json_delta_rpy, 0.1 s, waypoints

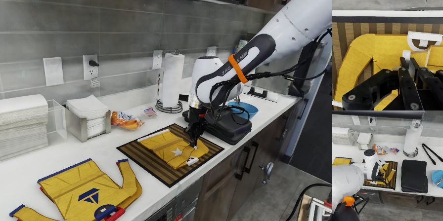R 520 -74 63, -1 -3 -100, 11 99 -3, 10. Camera 181 638 538, 52 -75 -41, -79 -60 11

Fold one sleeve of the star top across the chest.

{"arm": {"position": {"x": -0.1, "y": -16.4, "z": -32.4}, "rotation": {"roll": 1.4, "pitch": -0.3, "yaw": 1.6}, "grip": 0.00}}
